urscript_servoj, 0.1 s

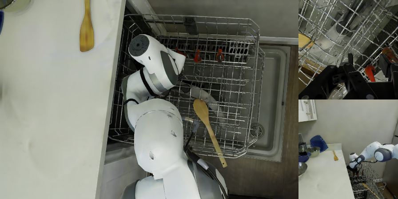R joints 19 65 -2 -75 -10 135 90, 673 184 -264, -3 -18 -98, 89 45 -11, 47. Camera 455 0 856, 8 25 -96, 3 -97 -25
servoj([0.3308, 1.1263, -0.0267, -1.3061, -0.1793, 2.3600, 1.5678])
rq_move(118)

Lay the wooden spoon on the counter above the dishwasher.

servoj([0.3307, 0.9635, -0.0558, -1.5460, -0.1017, 2.3844, 1.7503])
